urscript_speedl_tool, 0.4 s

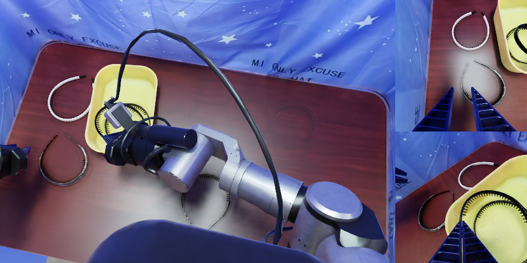R -221 800 253, -77 54 35, 57 32 76, 4. L -403 759 216, 8 83 56, 99 0 -15, 32. Camera 878, 0 95 32, 100 0 0

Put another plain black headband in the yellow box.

speedl(in_tool([-0.028, 0.012, 0.020, 0.00, 0.00, -0.01]), a=5) # right
rq_move(255) # right
speedl(in_tool([0.000, 0.000, 0.000, 0.00, 0.00, 0.00]), a=5) # left
rq_move(176) # left
